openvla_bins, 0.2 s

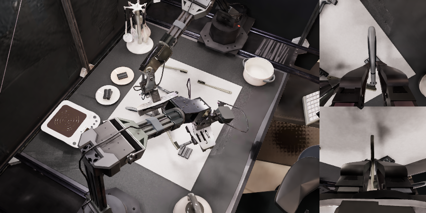R 21 76 1077, 28 89 36, 92 -35 15, 3. L 120 112 1017, 2 50 86, 36 80 -47, 9. Camera 989, 0 -56 -83

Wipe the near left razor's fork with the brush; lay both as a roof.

130 135 120 124 124 127 0 129 128 127 128 129 128 0
